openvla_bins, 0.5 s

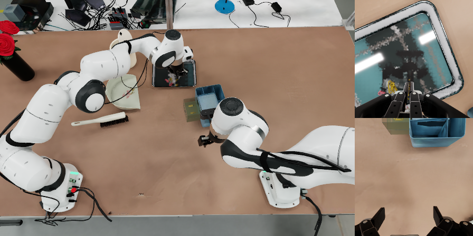R 163 113 997, 1 41 91, 98 -19 8, 88. L 4 -243 1318, 6 37 93, 92 34 -20, 6. Camera 1141, 0 -41 -91

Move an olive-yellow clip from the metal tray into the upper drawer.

128 128 128 128 128 128 255 145 146 79 132 142 149 0
